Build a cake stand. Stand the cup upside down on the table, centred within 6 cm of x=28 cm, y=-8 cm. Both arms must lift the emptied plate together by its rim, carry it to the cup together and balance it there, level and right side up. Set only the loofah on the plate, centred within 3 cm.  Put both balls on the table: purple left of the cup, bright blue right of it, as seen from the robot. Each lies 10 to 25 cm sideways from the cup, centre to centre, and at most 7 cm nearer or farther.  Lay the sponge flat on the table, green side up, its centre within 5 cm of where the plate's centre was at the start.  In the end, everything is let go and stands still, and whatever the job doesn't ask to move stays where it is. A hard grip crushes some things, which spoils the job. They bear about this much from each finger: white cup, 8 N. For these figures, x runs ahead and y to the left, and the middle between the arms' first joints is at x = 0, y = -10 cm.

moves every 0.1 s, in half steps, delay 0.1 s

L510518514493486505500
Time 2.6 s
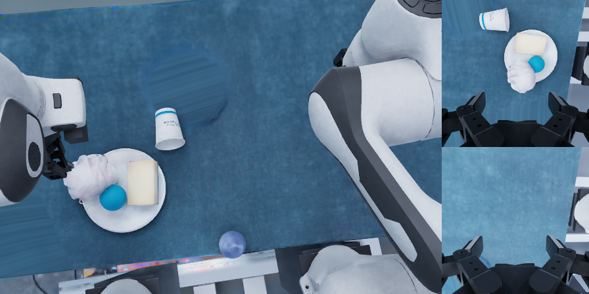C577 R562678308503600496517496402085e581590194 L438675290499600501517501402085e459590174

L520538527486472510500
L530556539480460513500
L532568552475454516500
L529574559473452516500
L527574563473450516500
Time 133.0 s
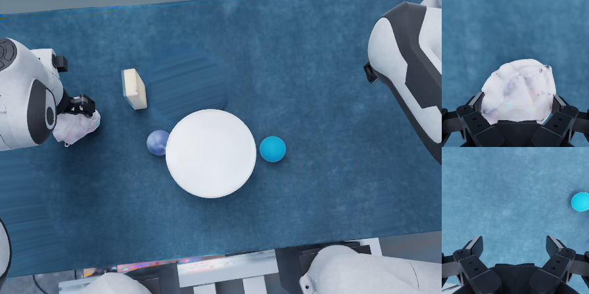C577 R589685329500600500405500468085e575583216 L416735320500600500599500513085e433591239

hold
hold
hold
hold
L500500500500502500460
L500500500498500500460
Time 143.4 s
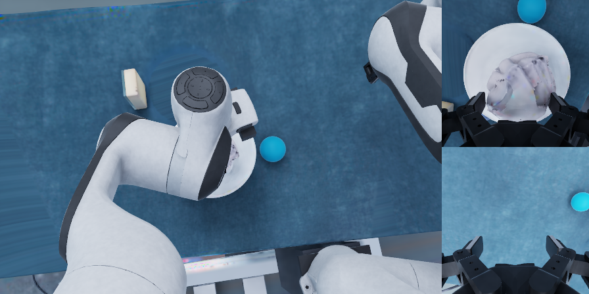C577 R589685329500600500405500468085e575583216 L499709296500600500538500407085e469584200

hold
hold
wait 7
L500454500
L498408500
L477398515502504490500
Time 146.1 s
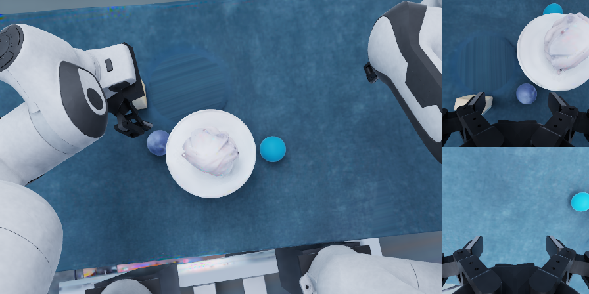C577 R589685329500600500405500468085e575583216 L466697316536593509528499404085e457582207

L449520557505510468500
L441518564506512464500
L453516553505510470500
L451526557507510469500
L450534559508510465500
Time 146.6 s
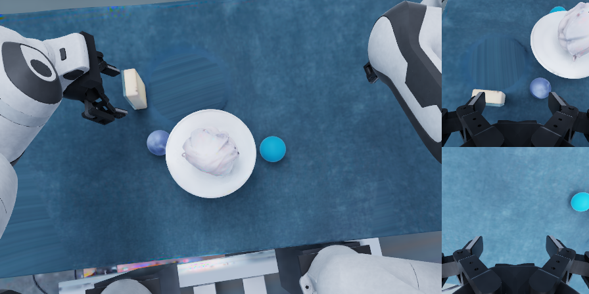C577 R589685329500600500405500468085e575583216 L455700322549587510524498403085e451583218

L448538561508512463500
L444556560510512461500
L446568558510512459500
L455572556510512461500
L466572549510510465500
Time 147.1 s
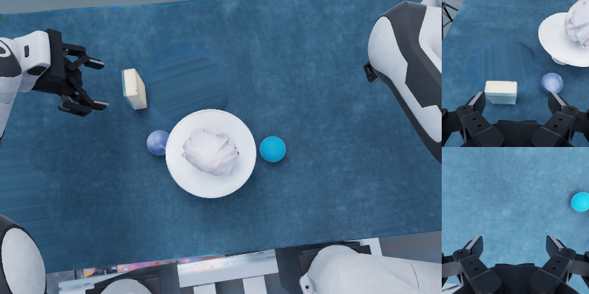C577 R589685329500600500405500468085e575583216 L444706329564576510518498402085e443587234

L479564545509508469500
L488554539510506475500
L493542533509506479500
L494532527509504481500
L496526526509504483500
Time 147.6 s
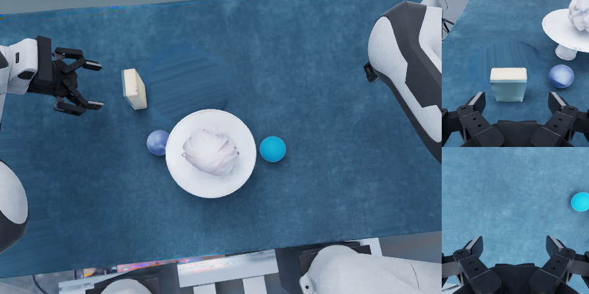C577 R589685329500600500405500468085e575583216 L439718333575565509513498401085e433596249

L494522523507502483500
L495522521506502485500
L497522520506502485500
L497522520508502485500
L499516518508500487500
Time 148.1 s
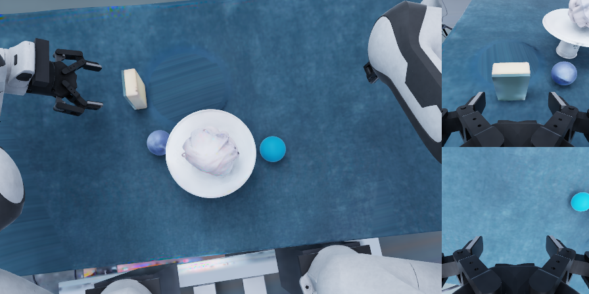C577 R589685329500600500405500468085e575583216 L438721335579561508511499401085e430600253

L499510518508500489500
L501506516506500491500
L503502517506500491500
L504502515505500493500
L504502515505500493500
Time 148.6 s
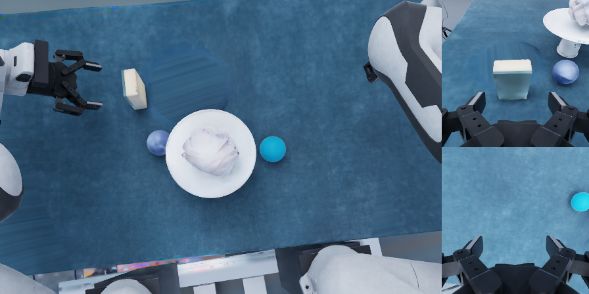C577 R589685329500600500405500468085e575583216 L437723335580560508511499401085e429601255

L502504510505500493500
L501504508
L497504504
hold
hold
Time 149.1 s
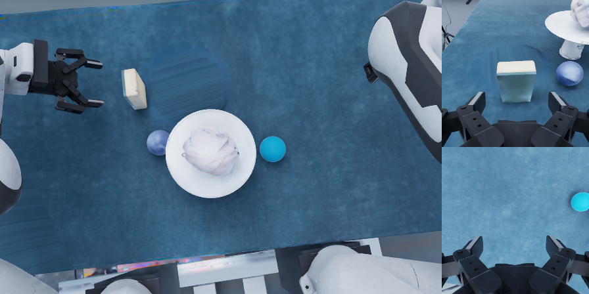C577 R589685329500600500405500468085e575583216 L438724337582557510511501401085e427603257

hold
L502496498
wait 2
L524514500498498500500
L544528501498496498500
L549534500
L553542498
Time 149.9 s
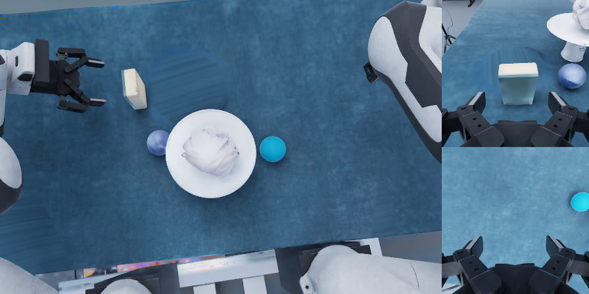C577 R589685329500600500405500468085e575583216 L440724338583555511512501401085e427604257

L546544501
L540540502499498506500
L534534501501498506500
L528530500501498506500
L523528497501498506500
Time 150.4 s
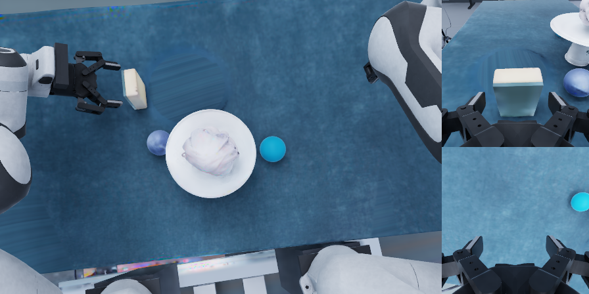C577 R589685329500600500405500468085e575583216 L447728339584553510512500401085e428605260

L521526497499498506500
L521526497499498506500
L517522497499500508500
L516522499501500508500
L516522499501500506500
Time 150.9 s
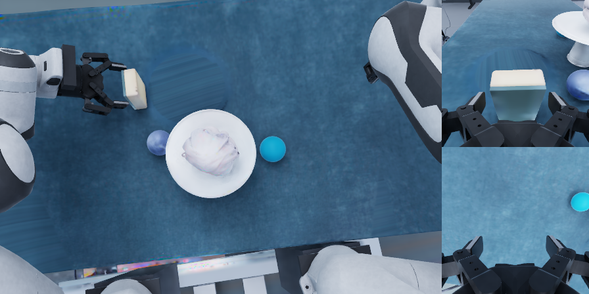C577 R589685329500600500405500468085e575583216 L450731339584553511512500401085e429606261

L514520498501498506500
L511520496499498506500
L507518495499498506500
L507516495499498506500
L505516497499498506500
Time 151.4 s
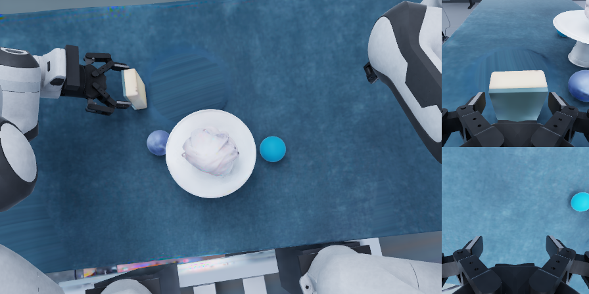C577 R589685329500600500405500468085e575583216 L452732339584553511512500401085e429606261

L505514497499498506500
L507512495
L507508497
L502502498
hold
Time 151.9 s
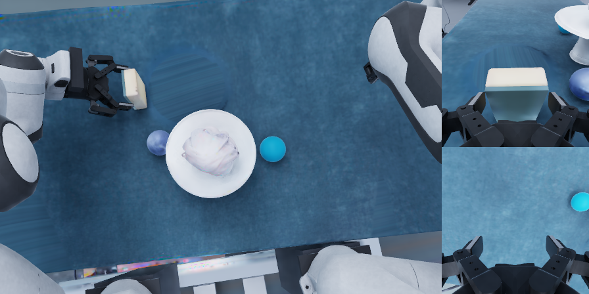C577 R589685329500600500405500468085e575583216 L452734339583555511513500401085e430606262

L498496500
L498496500
L498496500502500500460
L498496500502500500460
L498496500500500500460
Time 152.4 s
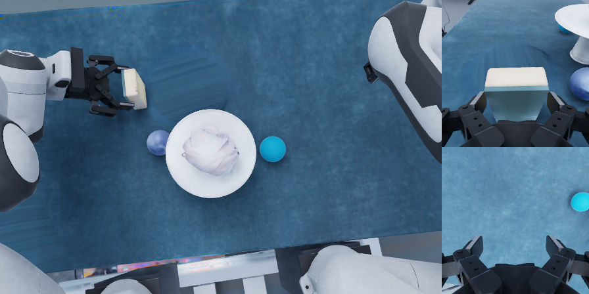C577 R589685329500600500405500468085e575583216 L452734339582555511513500401077e430606262

L498496498500500500460
L498496498500500500460
L498498498500500500460
L498498498500500500460
L498498498500500500460
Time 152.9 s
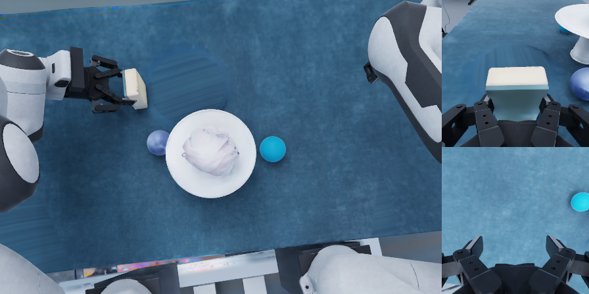C577 R589685329500600500405500468085e575583216 L452734339582556511513501401056e430606261

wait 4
L498482500
L500462500
L500436498
L503414496
L503428492
L504452488
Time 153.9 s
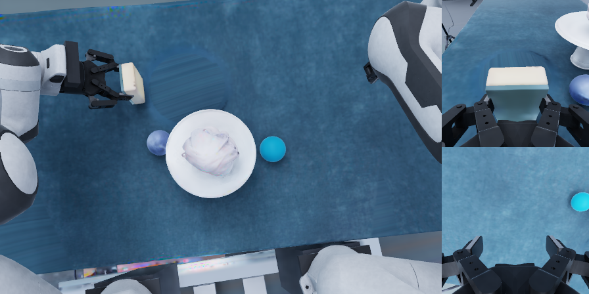C577 R589685329500600500405500468085e575583216 L452727340582556513514503401056e431603258

L502478486494504499490
L502494484492504499490
L502502490494504499490
L501502496
hold
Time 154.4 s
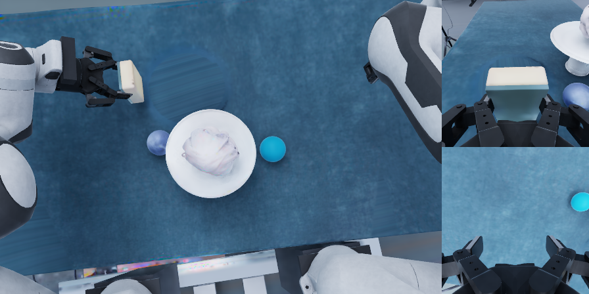C577 R589685329500600500405500468085e575583216 L452721338582556512513501401056e433599255

hold
L497500504
L497500506
L497500506
L499500506
L499500506
L499500506
L499502504
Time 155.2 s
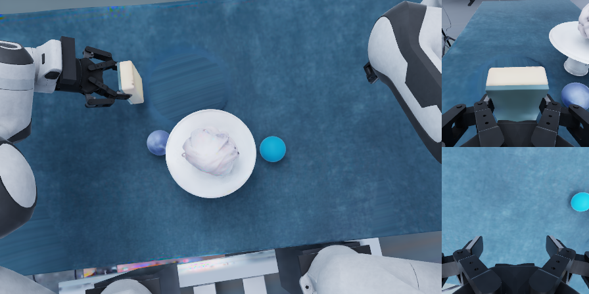C577 R589685329500600500405500468085e575583216 L452721338582556511513501401056e433599255

hold
hold
hold
hold
hold
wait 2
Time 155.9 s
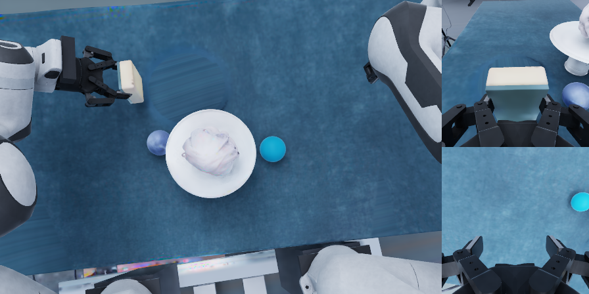C577 R589685329500600500405500468085e575583216 L452722339582556511513501401056e433600255

L499500480490492511490
L496500461482484522490
L495500443475478532490
L497496427473476542490
L499490417473474544490
